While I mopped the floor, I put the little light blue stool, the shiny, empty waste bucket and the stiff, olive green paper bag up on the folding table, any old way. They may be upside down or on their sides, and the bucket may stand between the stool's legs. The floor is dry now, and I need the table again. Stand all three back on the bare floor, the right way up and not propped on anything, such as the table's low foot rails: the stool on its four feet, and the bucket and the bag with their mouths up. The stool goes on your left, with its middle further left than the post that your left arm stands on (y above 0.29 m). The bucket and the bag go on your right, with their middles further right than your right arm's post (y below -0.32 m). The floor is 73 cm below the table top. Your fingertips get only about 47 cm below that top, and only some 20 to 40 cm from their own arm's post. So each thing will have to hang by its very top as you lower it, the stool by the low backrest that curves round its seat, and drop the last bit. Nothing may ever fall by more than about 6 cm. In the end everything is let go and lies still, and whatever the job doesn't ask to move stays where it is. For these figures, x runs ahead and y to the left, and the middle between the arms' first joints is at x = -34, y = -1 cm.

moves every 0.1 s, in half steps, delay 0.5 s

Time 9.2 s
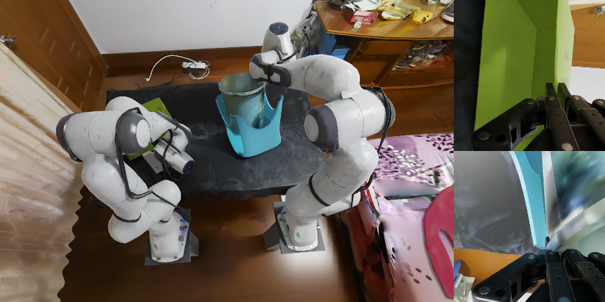C563 R545715458501597522401504488005e575619332 L396754400430535563476406526009e424619322

R502504498 L502508494
R502504498 L502508494
R502504498 L502508494
R498486506 L502508494
R493468514 L502508494
R486434529 L502508494
R479398543 L502508494
R472366556 L502508494
R465348564 L502508494
R463344566 L502508494
R461346565 L502508494
R459350567 L502508494
R459352567 L502508494
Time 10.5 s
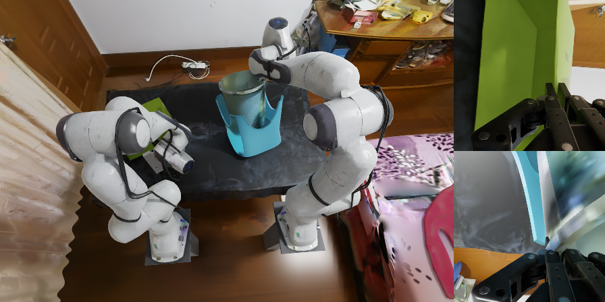C563 R544710460502598520401504488005e575620334 L396754400430535563476406526009e424619322

R459352567 L502508494
R459350567 L502508494
R464384552 L502508494
R471418538 L502508494
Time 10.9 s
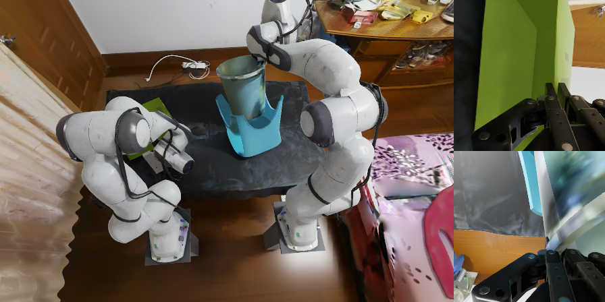C563 R541692467502598520401505488005e574622338 L396754400430535563476406526009e423619322

R478450522 L502508494
R483464511 L502508494
R486464503 L502508494
R486460499 L502508494
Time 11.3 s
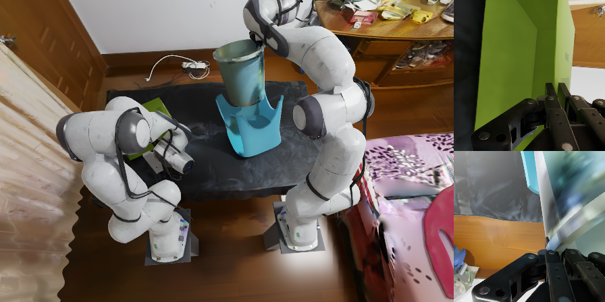C563 R538677473503598520401505488005e571626346 L396754400430535563476406526009e423619322

R488460497 L502508494
R490470497 L502508494
R494486500 L502508494
L502508494
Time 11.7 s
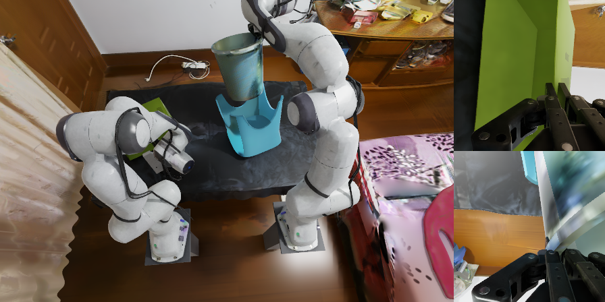C563 R537672478502598520401505489005e569631353 L396754400430535563476406526009e423619322

R500506500 L502508494
R500508500 L502508494
R500506500 L502508494
L502506494
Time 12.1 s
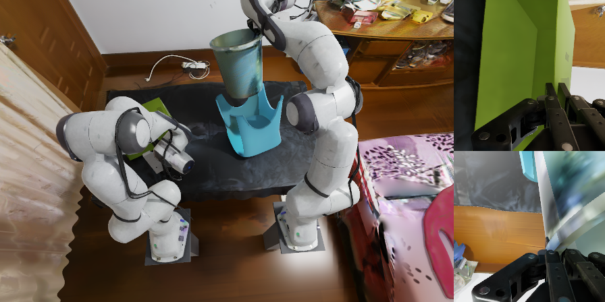C563 R535667478502598521401504488005e569631353 L396754400430535562476406526009e423619322

L502506494
L502506494
L502506494
R523484512502498502495 L502478494
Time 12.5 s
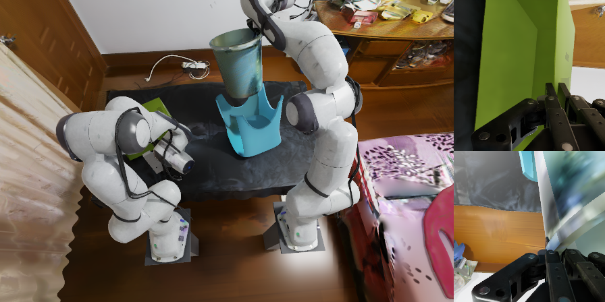C563 R535667478502598521401504488005e569632353 L396754400430535562476406526009e423619322

R547470521504498504495 L502448494
R568456533508498505495 L502416496
R560460530506498506495 L500408498
R560462530505498508495 L504386496506500504490
R558466532503496508495 L506372494507500509490
R566466535505496508495 L509362493507498513491
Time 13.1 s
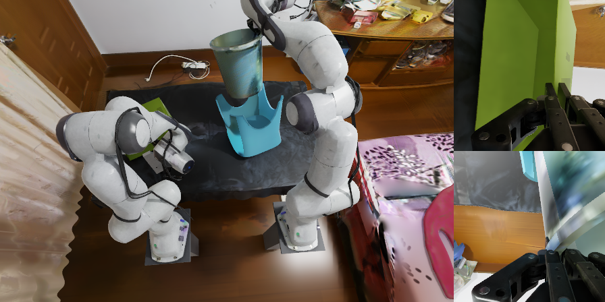C563 R536667479502598521401505487005e569632354 L396755400430537562475407527010e424619321

R552472530504496506495 L509374493509500513491
R558478530504498506495 L527380494507498515492
R562482529504498506495 L545390491503494514494
R572482531503496508495 L561394490499492514495
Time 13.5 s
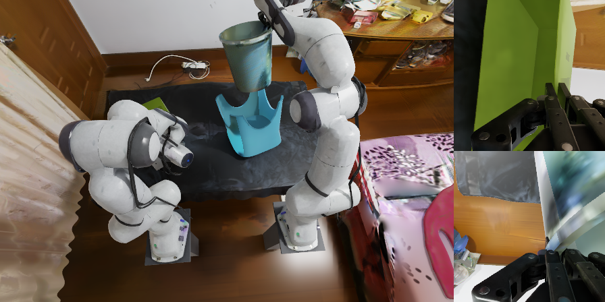C563 R546661482501597525401504487005e572632354 L397750401432542560471409531010e431616313

R560486526503498508495 L552408496501496514500
R566488525503496508495 L559410494497498512500
R569492523504496506495 L561414488489498511497
R577494522504496506495 L567406489485496511498
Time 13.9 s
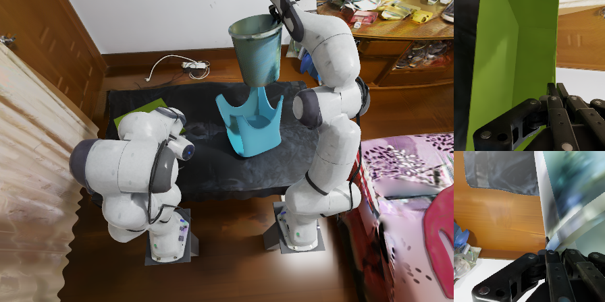C563 R557656487499596528401503485005e576634357 L400738402430544557470410533005e445615297

R561496516502496506495 L555412492491500511498
R565500515501496508495 L549414486489502511498
R567504513501496508495 L542416475487500509498
R577506512501494508495 L542410471481500509498
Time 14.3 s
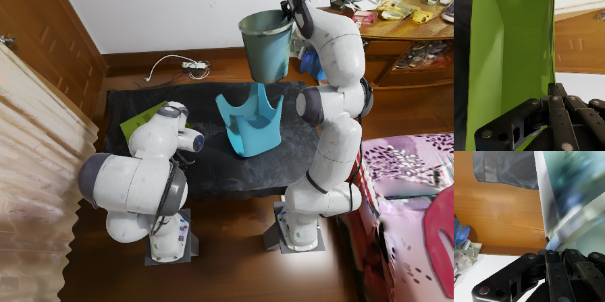C563 R568654490496595530401501483005e579636360 L409730402428547551470413538003e450616287

R561506510502496506495 L534418474487500509498
R566510507499494508495 L534420470487502507498
R566516503499494508495 L533424464485502507498
R572522501499492508495e535520513 L535422458482504505498
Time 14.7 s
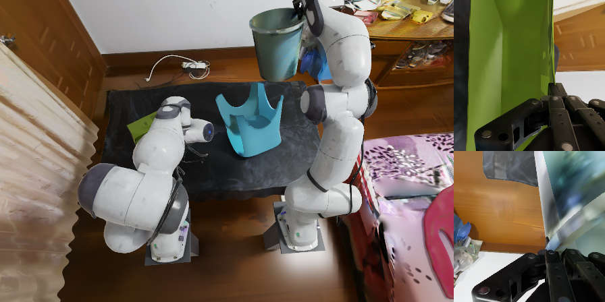C563 R580654492494595531402500481005e584638362 L420724402429553545470418549003e451617280

R558518502499494508495 L527426464488504505498
R558524496497494508495 L527430460488504505498
R557530492495492510495 L527432456486504503498
R561536486495490512495 L532432452482506503498
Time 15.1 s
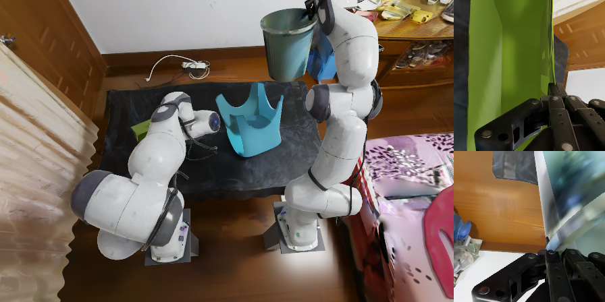C563 R592656493492595531402498479005e589639363 L427719400430560539471426560003e448618275

R547528489495492510495 L525434458488504503498
R549532484495492512495 L525436456488504501498
R548538477493490512495 L526438452486506501498
R552544472493488514495 L530440446482508501498
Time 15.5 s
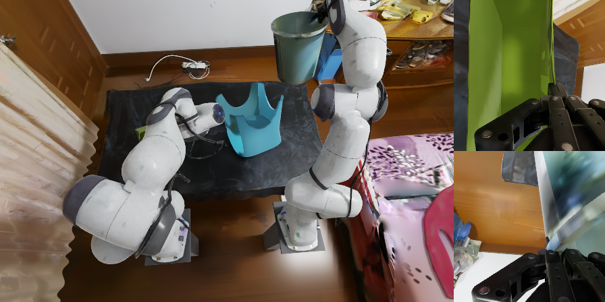C563 R604659493490595530403497476005e593641363 L432714397432565534473435571003e445618272

R540538475493490512495 L523442454488506501498
R540542469493490512495 L526444452488506499498
R539546463491490511495 L528446448486508499498
R542550453489488513495 L532446442482510499498
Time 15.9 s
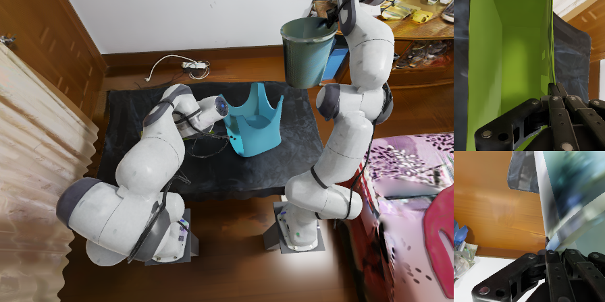C563 R615664491486595528404494472005e598642364 L438711394435571529475445579003e443618271

R531542458489492511495 L526448450486508499498
R532542452491492513495 L530448448486508499498
R532546450491490513495 L534450446484508497498
R534552440489488513495 L540450443482510497498
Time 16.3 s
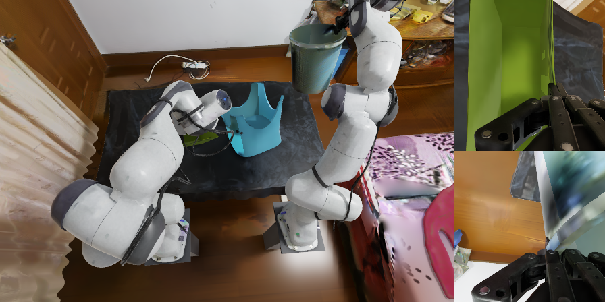C563 R623669488483595525406491467005e602643363 L442709391438574524478453586003e441618270

R526542446489490511495 L534454448486508497498
R524540440489490511495 L540458449486510497498
R523538435489490511495 L544462447484512495498
R525544428489488511495 L552464444480512493498
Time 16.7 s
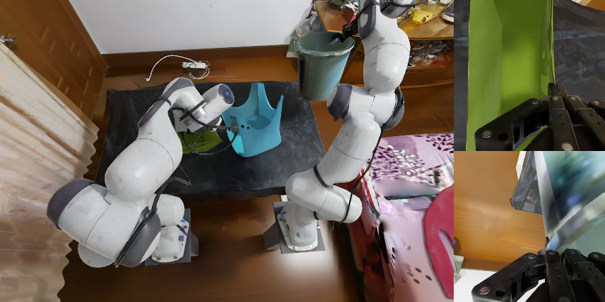C563 R633676482479596520408487463005e607643362 L447706386441579519483466592002e439617269

R517534435491492511495 L544466451484510495498
R517534429491492511495 L554474452484510495498
R518534423489490509495 L566482451482512493498
R522538413489488509495 L580488448479512490498
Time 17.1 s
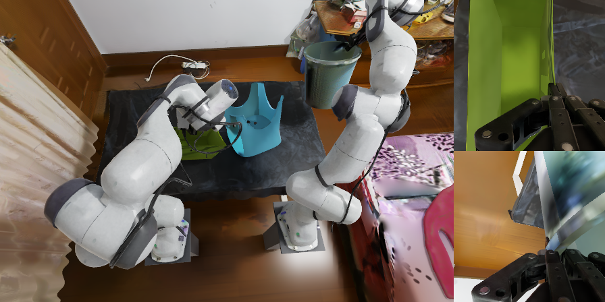C563 R641683476475596515411483458005e610643360 L453703382445582514489476596002e437617269

R513532425489492509495 L568488453482510493498
R516534419489492509495 L571496457484508493498
R516534415487490507495 L575506457487506491498
R521538407487488507495 L586514454487508489498
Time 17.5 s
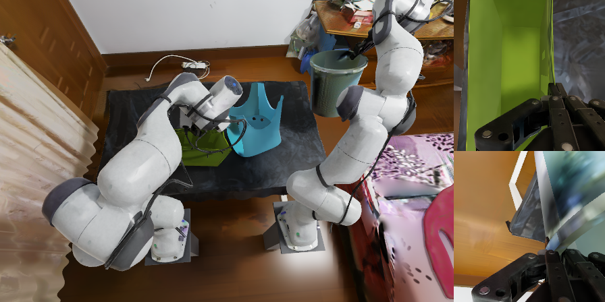C563 R647689470472595511413480454005e613643358 L459702379449585511494484599002e436617269

R516530417490492505495 L573508459490506493498
R518532413488492505495 L569510467494504494498
R521534407488490503495 L568512473499502492498
R525538400486488503495 L570518475501500492498
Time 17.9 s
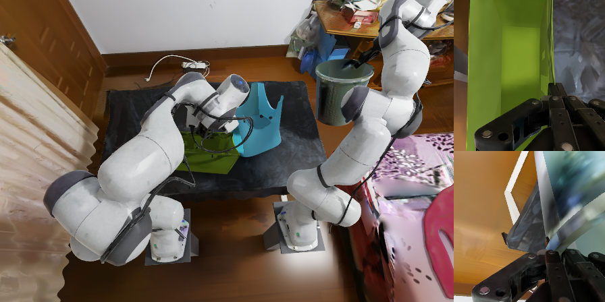C563 R653696462470595506417477449005e615641355 L470703374455589506501494600002e435616272

R519532409488490501495 L558512474502500494498
R519532405486490501495 L554510474502498494498
R519534401486490501495 L554510474504496494498
R524536393486488501495 L556510476504496494498
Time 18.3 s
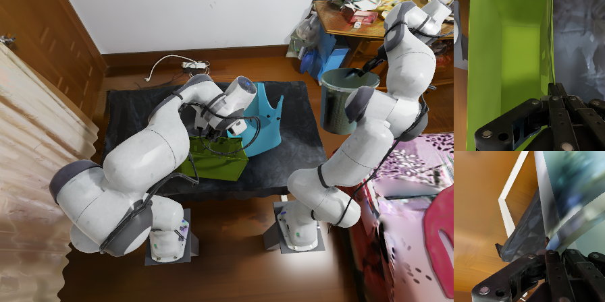C563 R658701453467594502421474445005e617639352 L479708371460591502505500600002e436615277

R519530407488490501495 L548504475506496496498
R519530403488490501495 L544504477506496496498
R519532401486490499495 L544504477506494496498
R522538393486488499495 L544504477506494494498
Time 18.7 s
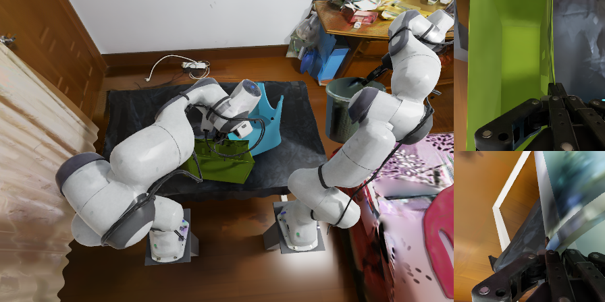C563 R662706445466594498424471441005e618638349 L485712371463593502508501600002e437615280

R515530409488490499495 L538500477504494496498
R515532407488490499495 L534498476504494496498
R515534403488488499495 L530496476504494498498
R518540395488486501495 L532496476506494498498
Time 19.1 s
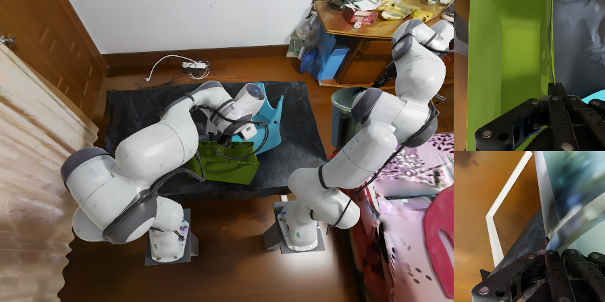C563 R667711435465593493429468438005e619636347 L491715370466594502509501600002e438615283

R513532409490490501495 L528492476506496498498
R511536405490490501495 L526490478506496498498
R509538402490490501495 L522488478504496498498
R510544394488488501495 L520488477504494500498
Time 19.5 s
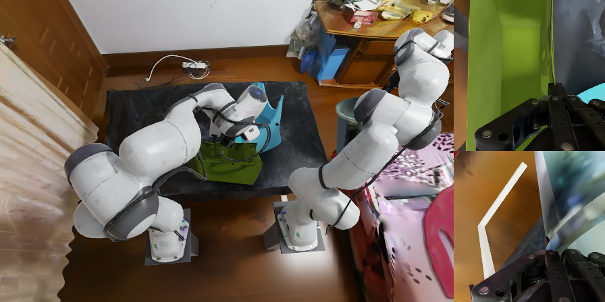C563 R672717424465593487433465434005e619635344 L495718370468595503508500600002e439614285

R505534408488490501495 L518488477504494500498
R503536406490490501495 L518486477504494500498
R501538402490490503495 L516484477506496500498
R502544394490488503495 L516484479506496500498
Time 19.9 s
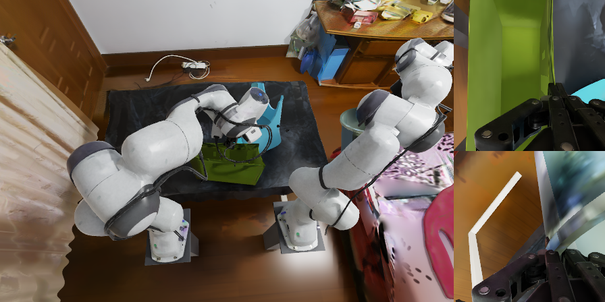C563 R675723415464592483438463431005e620634343 L497720370469595503509499600002e439614286

R499534406490490503495 L514482477506496500498
R497536404490490503495 L512484479504496500498
R495538403490490505495 L503484484
R494544395490488505495 L493486489
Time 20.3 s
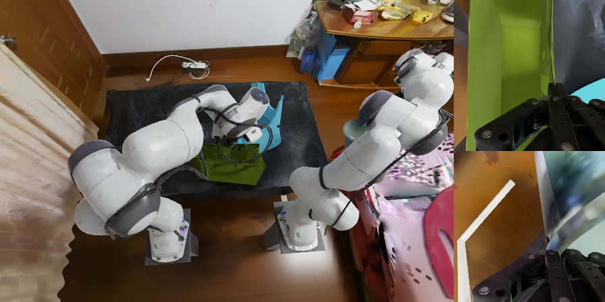C563 R678730405463590478444459428005e621634341 L498720370469595503508499600003e440614287

R493534407490492505495 L486488493
R493538405490492505495 L486490495
R491540403492490505495 L488494497
R491548397492488505495 L492498499
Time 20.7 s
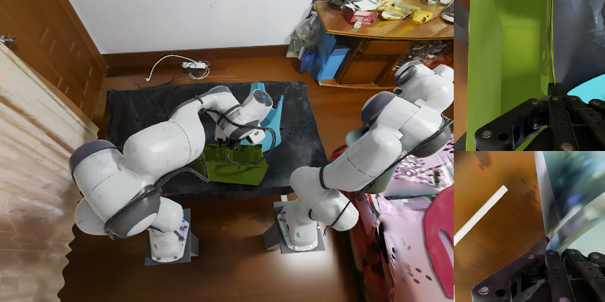C563 R679737396462589474448457426005e622634339 L500720369470595504507498600003e440614286

R491540409492490505495 L494502502
R489542407492490505495 L494506502
R489544405491490507495 L496506502
R489550399491488507495 L498504502
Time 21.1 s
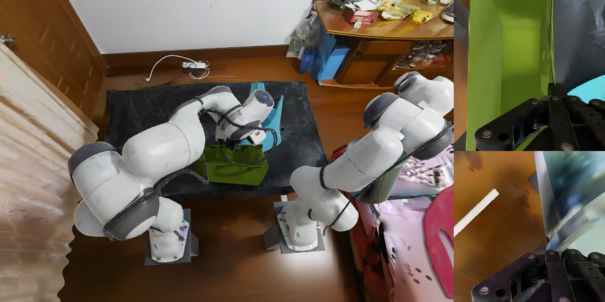C563 R680743386460587471454453425005e623634338 L500718368469595504506498600003e440615285

R488542411492492505495 L500502504
R487546409492492505495 L502500504
R485548407491490507495 L502500504
R483554401491488509495 L502500504
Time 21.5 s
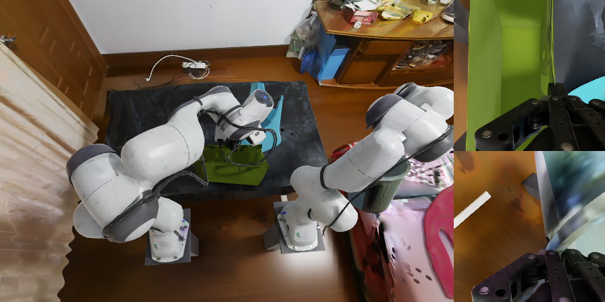C563 R680751375458585468460451422005e625634336 L500718367469595505506497600003e439615284

R484544413491490507495 L502500504
R484548411491490507495 L504500504
R483548408493490508495
R479554400493490508495
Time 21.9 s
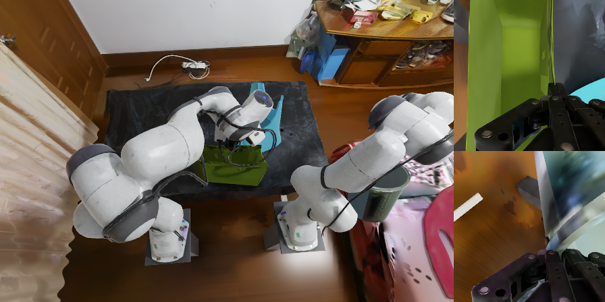C563 R679758366457584466466450421005e626634335 L499718367468595504506497600003e439615284

R480542412494492506495
R476544410493492508495
R475544408493490508495
R473550402493488508495
